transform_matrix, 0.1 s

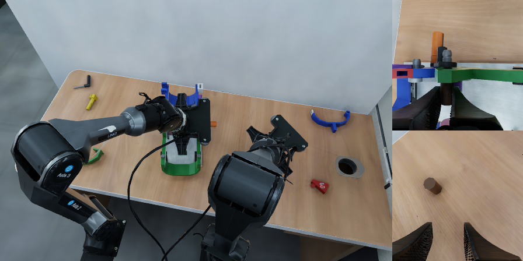R 312 -247 52, 54 -17 -82, -60 -76 -24, 35. L 308 -5 104, 49 -15 -86, -87 -20 -46, 14. Camera -178 -117 807, 56 11 -82, 20 -98 1
right matrix: 0.584 -0.603 0.544 0.312 -0.625 -0.761 -0.172 -0.247 0.518 -0.239 -0.821 0.052; gripper: 0.035
left matrix: 0.101 -0.868 0.487 0.308 -0.970 -0.196 -0.147 -0.005 0.223 -0.457 -0.861 0.104; gripper: 0.014

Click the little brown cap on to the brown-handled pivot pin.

right matrix: 0.594 -0.522 0.612 0.319 -0.519 -0.830 -0.204 -0.257 0.614 -0.197 -0.764 0.047; gripper: 0.036
left matrix: 0.101 -0.868 0.486 0.308 -0.970 -0.196 -0.148 -0.005 0.223 -0.456 -0.861 0.104; gripper: 0.000
